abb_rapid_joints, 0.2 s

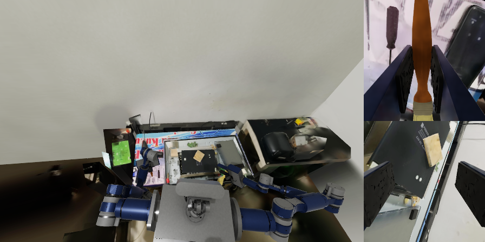R joints -42 19 3 -133 9 22 -37, 344 -220 157, 57 64 -52, 34 39 85, 60. L joints -100 -102 117 -128 8 143 134, 315 313 94, -1 0 -100, -40 92 1, 15. Camera -90 54 1206, 64 4 -77, 7 -100 1
T_ROB_R: MoveAbsJ [-41.7,18.5,3.1,-133.2,9.1,22.3,-37.3], vmax, fine, tool0;
T_ROB_R: g_MoveTo 59.8;
T_ROB_L: MoveAbsJ [-100.3,-101.6,117.4,-127.9,8.5,142.9,133.9], vmax, fine, tool0;
T_ROB_L: g_MoveTo 15.4;

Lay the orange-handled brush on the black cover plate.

T_ROB_L: MoveAbsJ [-99.9,-101.7,117.5,-128.2,8.5,142.5,133.9], vmax, fine, tool0;
T_ROB_L: g_MoveTo 0.0;
